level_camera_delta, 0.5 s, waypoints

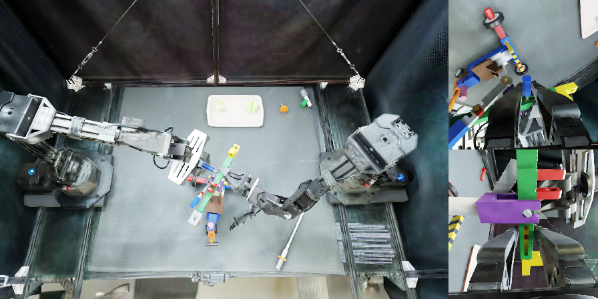R 8 788 288, -87 -1 50, -2 -100 -5, 18. L -41 782 300, 36 92 15, 46 -31 83, 12. Camera 974, 1 91 42, 100 -2 0

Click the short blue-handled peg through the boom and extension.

R500500500500500500482 L504502495500500501488
